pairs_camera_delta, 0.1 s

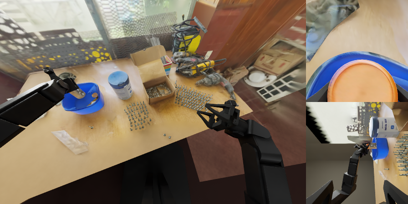R 206 32 348, -85 -47 25, -1 49 87, 64. L -524 -95 540, -42 -17 89, 82 -50 28, 62. Base. Camera 568, 1 -50 -87

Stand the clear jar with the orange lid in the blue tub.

R: position x=+0 y=+0 z=+0 rotation rx=+0.0 ry=-0.1 rz=+0.0 grip=+1 | L: position x=-2 y=+10 z=+17 rotation rx=+0.0 ry=-0.1 rz=-0.1 grip=-35 | base forward=+0 left=+0 turn_left=+0.0
